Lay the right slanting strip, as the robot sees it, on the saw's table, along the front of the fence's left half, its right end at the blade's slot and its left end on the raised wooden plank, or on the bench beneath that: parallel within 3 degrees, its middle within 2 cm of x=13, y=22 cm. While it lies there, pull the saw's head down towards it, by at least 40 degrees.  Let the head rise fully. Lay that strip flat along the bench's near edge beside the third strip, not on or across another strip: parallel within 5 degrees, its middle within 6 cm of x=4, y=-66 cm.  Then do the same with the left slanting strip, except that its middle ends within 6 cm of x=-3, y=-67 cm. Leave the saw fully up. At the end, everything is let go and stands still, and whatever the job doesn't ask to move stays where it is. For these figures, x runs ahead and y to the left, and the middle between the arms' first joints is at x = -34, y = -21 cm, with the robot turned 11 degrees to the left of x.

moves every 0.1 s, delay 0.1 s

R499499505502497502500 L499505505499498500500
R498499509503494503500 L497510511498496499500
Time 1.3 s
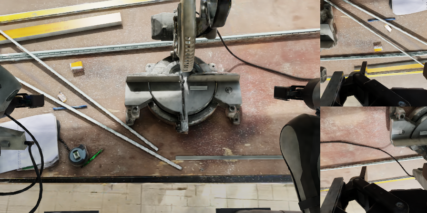C568 R589678332500588548400499501088e575636183 L407680328499589546400499500088e424637180

R496497518506489507500 L494520521496492498494
R493497526509485510500 L492527531495489498494
R488496536511479514494 L488537543493485497488
R486495542513476516494 L485544551491482497493
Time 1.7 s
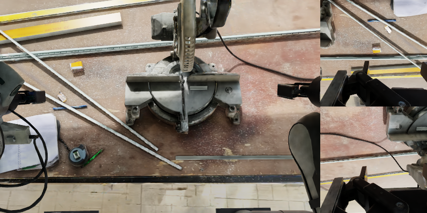C568 R590677337491584554401496491088e580635184 L407685332499590544400502493082e424632185

R485494546514474517491 L484547556490480496488
R486491547514474517500 L484547559489480496494
R487489548514474517495 L484546561489480495488
R488487548514474516500 L485545562490480495494
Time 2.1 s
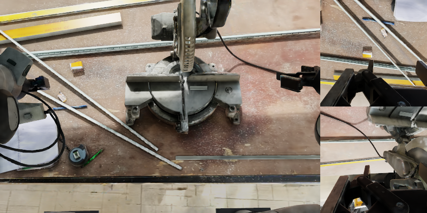C568 R587677348464572559408484464080e600634192 L403699344494593536403504475070e425618205

R489486549515474516495 L485545562490480495488
R489485548515474516500 L485546562490480495494
R489484548515474516494 L485546562491480495488
R488483546515473517500 L484546562491480495494
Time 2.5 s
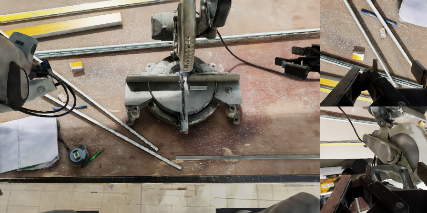C568 R584676362438556556425478438075e621637207 L399713359493597524411505455058e423611233

R485481541515472518494 L483547563491480496488
R483478536516472519500 L482547563491480497494
R480477531517472521494 L483548560491480497488
R479476527517472522500 L484549557490480496493
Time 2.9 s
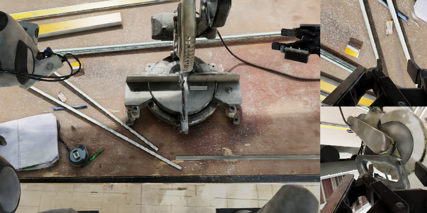C568 R581676375419541543447481418069e637644228 L396727375495599515422505438046e417612259

R471476527517472524500 L485550552490481496489
R464477530517472524500 L485551548490482497494
R458479527515474523500 L486550539493488498495
R456481524514476521500 L488549531495493500500
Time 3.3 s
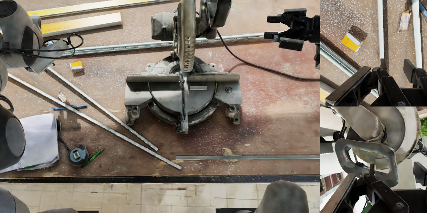C568 R572673383405522523474488404065e647658248 L393743388498600505435503424034e412621280

R461483517511480518500 L491541520497496501500
R468485510509484515500 L493534514
R479486505507488512500 L494523511
R487488502506492509500 L495515508
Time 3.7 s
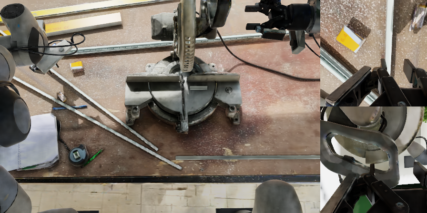C568 R559672389400507505495496400065e648669267 L392756393499600501439500421034e409629292

R495490499504495507500 L495507507
R500491498503497505500 L495502507
R501492497502497505500 L495500507
R501493497502498504500 L495500506
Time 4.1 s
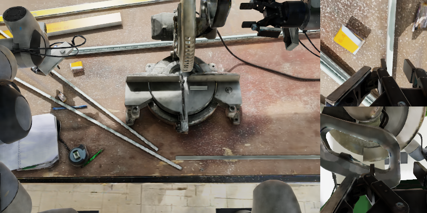C568 R556671390400504501499498400065e647672271 L392759393499600501439500421034e409631293

R500493498502498504500 L496500506
R500493498501498504500 L496501506
R500493498501498504500 L497501505
R500494499501499503500 L498502504
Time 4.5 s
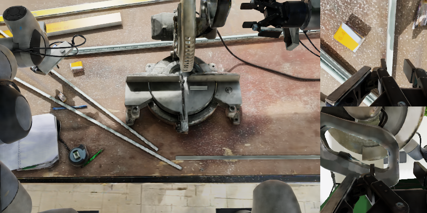C568 R557670389400502500500499400065e647673272 L391759394498600501439500421034e409631293

R499496500 L499502502
hold
hold
hold
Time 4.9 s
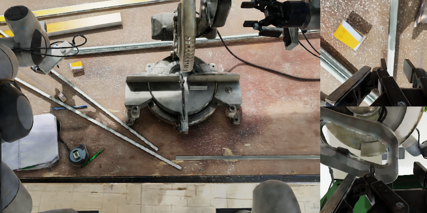C568 R557669389400499499501500400065e648676272 L390759395497600502439500421034e409631294

hold
hold
hold
hold
hold
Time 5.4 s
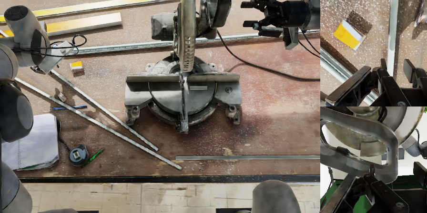C568 R557669389400499499501501400065e648676272 L390759395497600502439500421034e409631294

L501507500
L501515500
L501524500
L501531500
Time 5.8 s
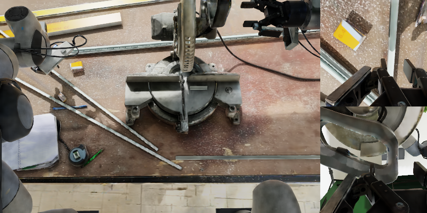C568 R557669389400499499501500400065e648676272 L390761395497600502439500421034e409632295

L500530499
L500526500
L500518500
L500511501
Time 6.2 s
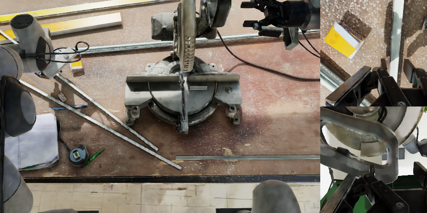C568 R557669389400499499501500400065e648676272 L391769395497600502439500421034e408635298

L500505501500500500466
L500502502500500500466
L500501502500500500467
L500501501500500500483
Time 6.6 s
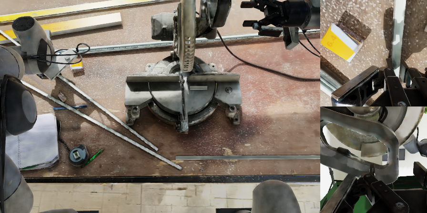C568 R557669389400500500500500400065e648675272 L391771395497600502439500421015e408637299

L500501501500500500487
L500501501500500500487
L500501501500500500487
hold
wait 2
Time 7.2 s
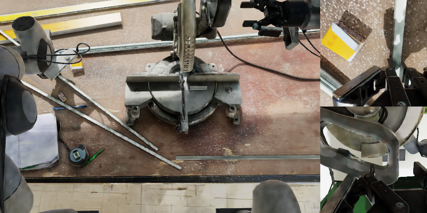C568 R557669390400501500500500400065e648675272 L391771395497600502439500421013e408637299

hold
L499494500
L500487500
L500468499499500499490
L500450498498500498490
L501434495497500497490
L503424492497500496490
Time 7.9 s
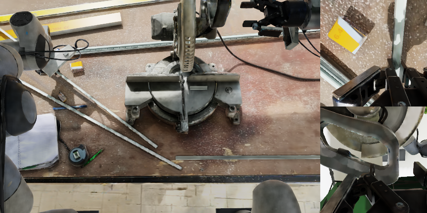C568 R557669390400501500500500400065e648675272 L390766397497600502439499421013e408635298

L504433490498500496490
L506447489498500495490
L507468489499501495490
L507484490499501495490
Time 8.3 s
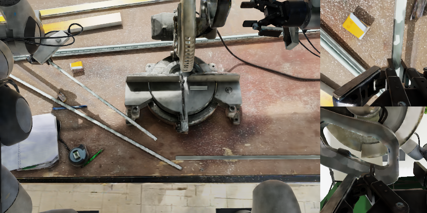C568 R557669390400501500500500400065e648675272 L389748397497600501440498420013e410629292

L506493490499502495490
L506495490498502495490
L506495490498502496490
L506495490499502496490
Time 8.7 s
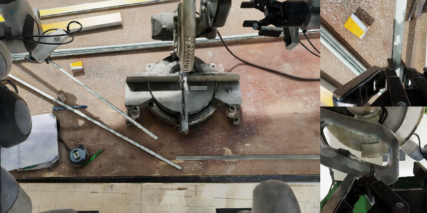C568 R557669390400501500500500400065e648675272 L389746397497600500440499420013e410628291

L505494492499501496490
L503494493
L502494494
L502496496
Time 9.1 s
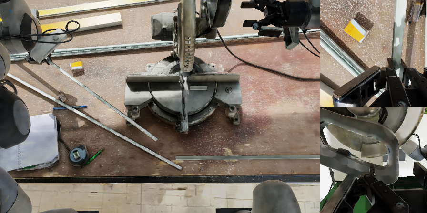C568 R557669390400501500500500400065e648675272 L390745396501600499440500420013e410628290

L502498498
L502501499
hold
L500502501
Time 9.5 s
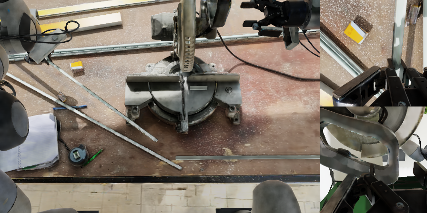C568 R557669390400501500500500400065e648675272 L391744395501600499439500421013e410627289

L499501502
L499501502
L499501502
L499501502
L499501502
L499501502
L499501502
R497499500 L499501498501496501490
R495500500 L498501494501492501490
R489500500 L498502485501485501490
R485500501 L497502477500480501490
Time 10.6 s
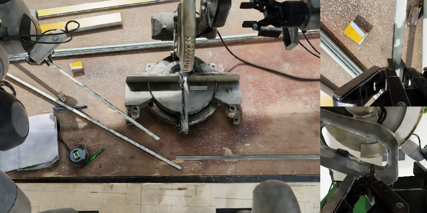C568 R556669389400500499501500400065e648675272 L391745394501600499443500418013e410627289

R479500502 L497501470500475501490
R475499503 L497499466501472501490
R472499504 L499498464501471501490
R471499504 L500498463501471501490
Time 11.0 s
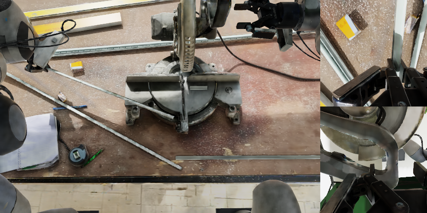C568 R551669388400500499501499400065e647675273 L389747387502600499464499407013e410624285

R473498505e494494511 L501498465501473501490
R476498505e494494510 L501498469501475501490
R481499505 L502498476501481501490
R484500505 L502498481501486501490
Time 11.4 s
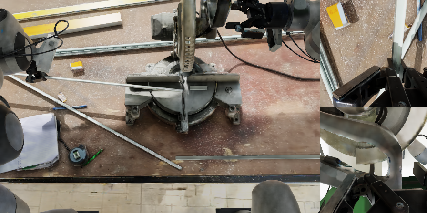C568 R544669388400499499501499400065e647675274 L388747378502600499490499400013e411621280

R488500505 L503501489501491501490
R490500505 L503505494501495501490
R493500506 L503510497501497501490
R495499506 L503514498
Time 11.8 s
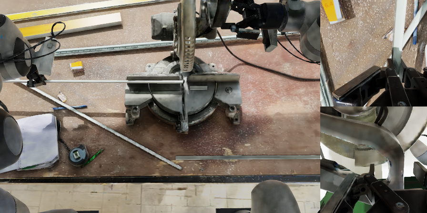C568 R541669388400499499501499400065e646675275 L388748374502600499499499400013e412619278

R496499506501501499460 L502516500
R496499506501501499460 L501517501
R496499506501501499460 L501516502
R496500505500500499460 L501515503
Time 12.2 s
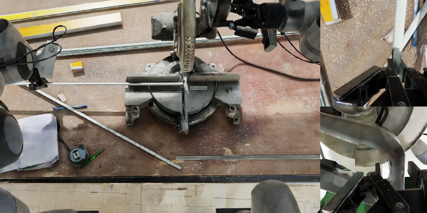C568 R541669388400499500500500400042e646675275 L388751373502600499499499400013e412620278

R496500502500499499466 L501511503
R496500502500499499466 L501508504
R496500502500499499466 L501505503
R496500502 L501504503
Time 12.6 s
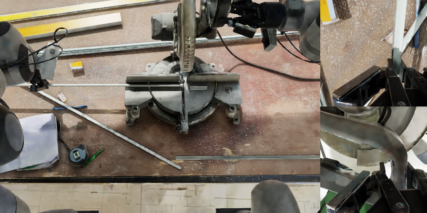C568 R541669389400499500500500400035e646674275 L388754373502600499499499400013e411621280

R496500502 L501504503
R496500502 L501504503
R496500502 L501504503
R496500502 L501503502
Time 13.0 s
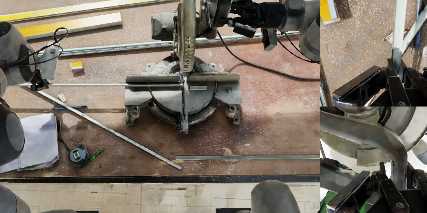C568 R541669389400500500500500400035e646674276 L388754374501600500500500400013e412621280

R496500502 L500502501
R496500502
R496500502
R496500502
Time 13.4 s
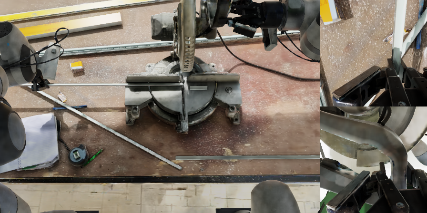C568 R540669389400500500500500400035e646673276 L388755374501600500500500400013e412621280

R496500502
R496502491 L500500500500500500528
R497505481 L500500500500500500528
R497507473 L500500500500500500528
R497510466 L500500500500500500517
